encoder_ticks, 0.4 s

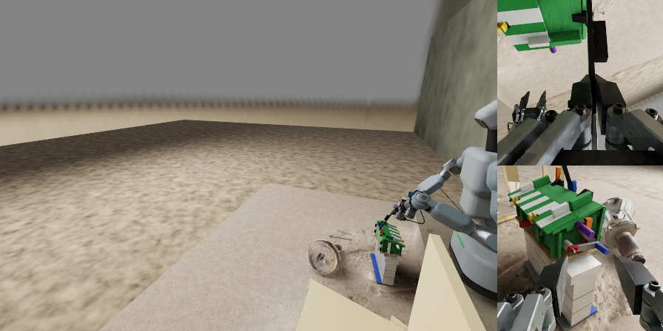R joints -53 28 -27 72 46 46 -39, 383 -228 331, 45 86 -23, 89 -43 13, 43. L joints 62 -66 -23 -115 -152 -16 -71, 438 56 446, 38 -66 -65, 91 13 39, 5. Camera 602 1836 1219, 44 -86 -28, -89 -45 0
1445,2370,1744,2864,2570,2574,1609,43,2752,1296,1791,744,313,1869,1243,5

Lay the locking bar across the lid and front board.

1445,2370,1744,2864,2570,2574,1609,44,2946,1279,1781,670,427,2044,1453,0
